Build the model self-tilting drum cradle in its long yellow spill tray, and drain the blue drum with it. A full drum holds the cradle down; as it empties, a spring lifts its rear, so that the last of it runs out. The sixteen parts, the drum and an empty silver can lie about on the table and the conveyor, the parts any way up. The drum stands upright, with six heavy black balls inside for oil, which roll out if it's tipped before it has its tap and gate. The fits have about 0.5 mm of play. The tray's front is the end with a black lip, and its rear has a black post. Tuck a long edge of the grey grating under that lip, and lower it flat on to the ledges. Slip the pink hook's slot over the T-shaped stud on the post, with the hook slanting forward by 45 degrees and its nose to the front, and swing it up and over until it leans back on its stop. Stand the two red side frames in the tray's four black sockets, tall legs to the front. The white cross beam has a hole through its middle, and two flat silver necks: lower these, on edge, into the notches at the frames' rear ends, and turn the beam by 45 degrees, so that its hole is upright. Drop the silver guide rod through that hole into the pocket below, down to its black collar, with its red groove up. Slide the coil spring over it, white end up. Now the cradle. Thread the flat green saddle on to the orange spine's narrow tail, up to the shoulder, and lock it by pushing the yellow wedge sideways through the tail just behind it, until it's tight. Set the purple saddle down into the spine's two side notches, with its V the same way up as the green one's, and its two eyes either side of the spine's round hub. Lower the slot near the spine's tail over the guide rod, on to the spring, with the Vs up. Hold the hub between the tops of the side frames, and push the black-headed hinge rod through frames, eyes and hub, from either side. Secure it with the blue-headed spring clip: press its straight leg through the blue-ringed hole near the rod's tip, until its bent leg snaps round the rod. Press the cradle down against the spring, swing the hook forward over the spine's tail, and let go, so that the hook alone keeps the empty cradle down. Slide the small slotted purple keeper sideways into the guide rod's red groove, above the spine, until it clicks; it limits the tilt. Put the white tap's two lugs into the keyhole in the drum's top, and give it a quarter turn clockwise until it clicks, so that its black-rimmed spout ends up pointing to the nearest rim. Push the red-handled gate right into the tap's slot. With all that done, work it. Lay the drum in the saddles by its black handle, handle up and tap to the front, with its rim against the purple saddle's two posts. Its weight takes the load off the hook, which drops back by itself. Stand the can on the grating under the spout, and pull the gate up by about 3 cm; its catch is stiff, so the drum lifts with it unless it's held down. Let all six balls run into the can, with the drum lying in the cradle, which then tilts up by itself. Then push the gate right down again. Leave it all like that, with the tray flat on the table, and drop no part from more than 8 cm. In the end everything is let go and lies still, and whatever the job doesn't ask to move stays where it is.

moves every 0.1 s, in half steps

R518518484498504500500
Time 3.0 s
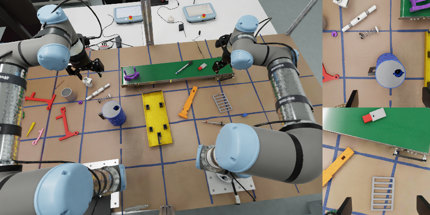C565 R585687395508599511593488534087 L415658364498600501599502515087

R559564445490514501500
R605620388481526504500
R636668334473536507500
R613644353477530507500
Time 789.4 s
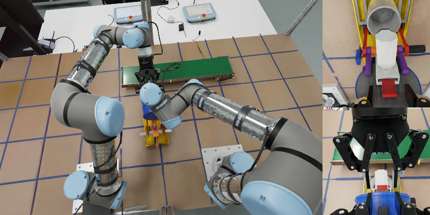C565 R481686368493582557599501511034 L481698375508583444599499512046

R500512498 L502504496
R498510498 L502506496
R498508498 L503506494
R498506498 L501506494
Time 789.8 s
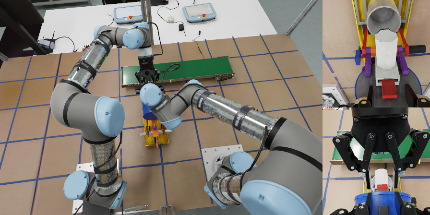C565 R481687368493582557599501511034 L481698374508583444599499512046

R500506498 L501506494
R500506498 L501506494
R500506498 L501508494
R500504498 L501508494
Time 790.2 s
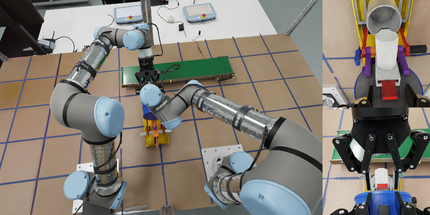C565 R481688368493582557599500511034 L481699374508583444599499512046

L500508496
L500506496
L500504498
hold
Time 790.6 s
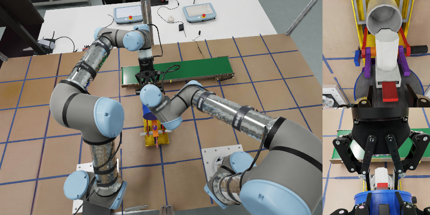C565 R481688368493582557599500511034 L481700373508583444599499512046

hold
hold
L500500498500498500460
L500500500500498500460
L500500500500498500460
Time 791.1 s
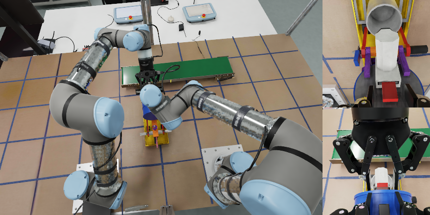C565 R481688368493582557599500511034 L481700373508583444599499513040

hold
L500500500500500500465
L500500500500500500480
L500500500500500500480
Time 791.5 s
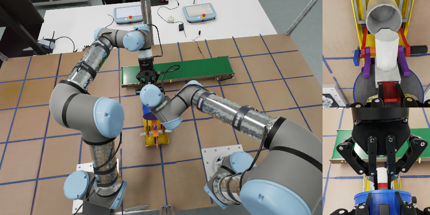C565 R481688368493582557599500511034 L481700373508583444599499513020

L500500500500500500480
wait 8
L500496500
L500494502
L500486502
L500478502
L500470504
L500464504
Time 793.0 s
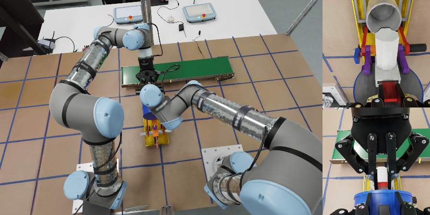C565 R481688368493582557599500511034 L481698373508582444599499513020

L500460504
L500458504
L500468504
L500478502
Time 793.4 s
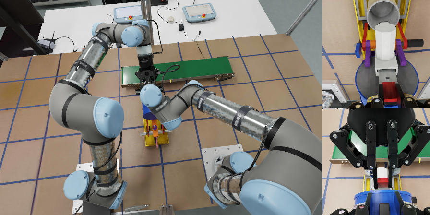C565 R481688368493582557599500511034 L481693373508582444599499513020

L500486502
L500492502
L500496502
hold
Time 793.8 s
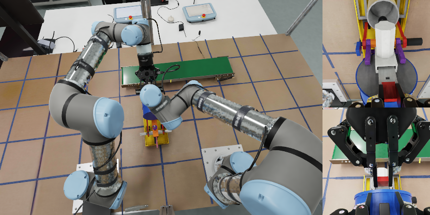C565 R481688368493582557599500511034 L481692374508583444599499513020

hold
hold
hold
R500490500 L500500500500500500530
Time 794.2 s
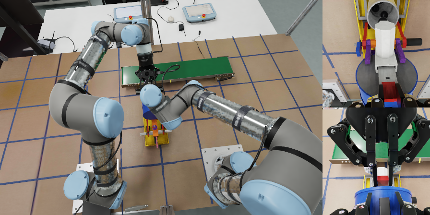C565 R481688368493582557599500511034 L481692374508583444599499513020

R500478500 L500500500500500500530
R500466502 L500500500500500500530
R500454502 L500500500500500500530
R500452502 L500500500500500500525
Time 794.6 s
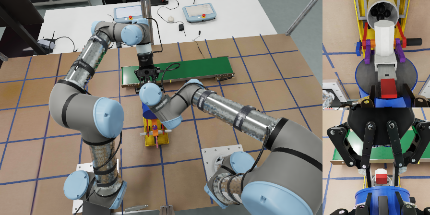C565 R481685368493582557599500511034 L481692374508583444599499513045

R500452502 L500500500500500500508
R500460502
R500462502 L499490506
R498462502 L499480512
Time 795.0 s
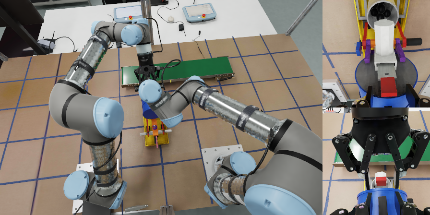C565 R481680368493582557599500511034 L481692374508583444599499513049

R498460502 L498472520
R498458502 L497468524
R500458502 L495464526
R500458502 L495464528
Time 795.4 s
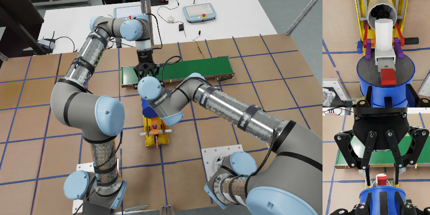C565 R481676368493582557599500511034 L481688376508583444599499513049

R500456502 L495462528
R500464502 L497468524
R500472502 L498478518
R500482502 L499488510
